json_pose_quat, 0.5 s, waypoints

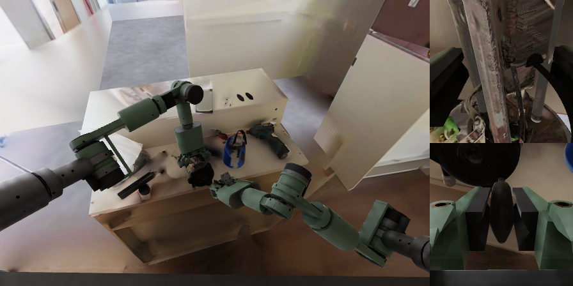R 480 -10 73, 59 36 -72, 52 -86 0, 17. L 586 79 22, -25 -12 -96, 49 -87 -2, 58. Base. Head 0 48. Camera 105 0 709, 67 1 -74, 1 -100 0
{"right": {"position": [0.480, -0.010, 0.073], "rotation": [0.101, -0.895, -0.249, -0.357], "gripper": 0.017}, "left": {"position": [0.586, 0.079, 0.022], "rotation": [0.026, 0.958, 0.251, -0.139], "gripper": 0.058}, "base": [0.000, 0.000, 0.000], "head": [0.000, 0.838]}

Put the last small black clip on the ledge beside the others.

{"right": {"position": [0.500, -0.020, 0.193], "rotation": [0.105, -0.892, -0.254, -0.358], "gripper": 0.000}, "left": {"rotation": [0.026, 0.959, 0.247, -0.137], "gripper": 0.016}, "head": [0.000, 0.834]}
